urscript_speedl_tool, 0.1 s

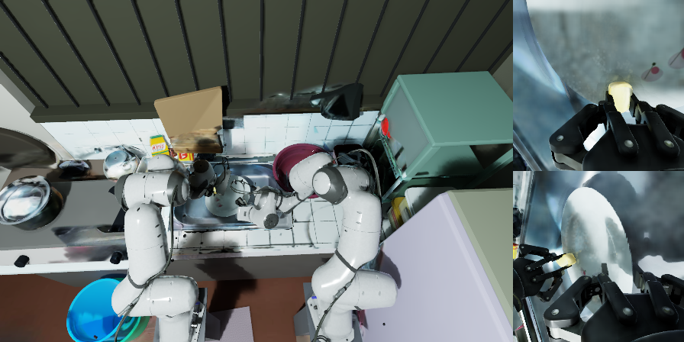R -95 1289 623, -43 71 55, 57 69 -45, 41. L -249 1303 728, 0 98 21, -27 20 -94, 28. Camera 1338, -1 84 54, 100 1 0

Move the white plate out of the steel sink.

speedl(in_tool([0.000, 0.000, 0.000, 0.00, 0.00, 0.00]), a=5) # right
rq_move(139) # right
speedl(in_tool([0.000, 0.000, 0.000, 0.00, 0.00, 0.00]), a=5) # left
rq_move(255) # left
